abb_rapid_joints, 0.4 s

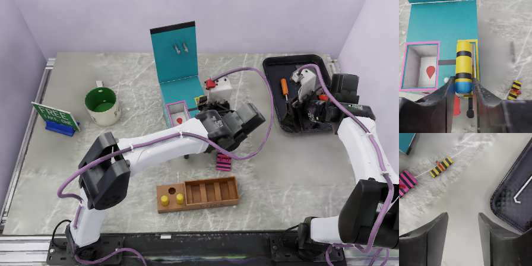R joints -8 77 60 -34 -36 -35, 339 -268 180, 57 52 -63, 66 -75 -3, 40. L joints -62 115 100 -43 -64 -56, 343 -28 206, 90 22 -38, 24 -97 2, 19. Camera -174 22 975, 50 -3 -87, -2 -100 3
T_ROB_R: MoveAbsJ [-7.9,77.4,59.9,-34.3,-36.5,-35.4], vmax, fine, tool0;
T_ROB_R: g_MoveTo 40.2;
T_ROB_L: MoveAbsJ [-61.8,114.9,99.9,-42.9,-64.4,-55.9], vmax, fine, tool0;
T_ROB_L: g_MoveTo 19.1;

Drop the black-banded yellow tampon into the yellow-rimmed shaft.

T_ROB_R: MoveAbsJ [-7.6,77.2,59.0,-31.1,-35.6,-34.2], vmax, fine, tool0;
T_ROB_R: g_MoveTo 40.0;
T_ROB_L: MoveAbsJ [-60.9,117.8,98.6,-36.4,-67.3,-53.2], vmax, fine, tool0;
T_ROB_L: g_MoveTo 0.0;
